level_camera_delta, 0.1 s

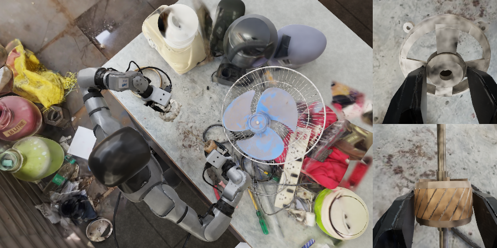R 89 861 33, -50 58 64, 62 -28 73, 50. L -86 812 185, 52 80 -31, -47 -4 -88, 36. Camera 938, -1 99 14, 100 1 0

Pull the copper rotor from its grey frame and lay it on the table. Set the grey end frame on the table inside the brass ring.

R489496517493503501485 L489505526505493512484
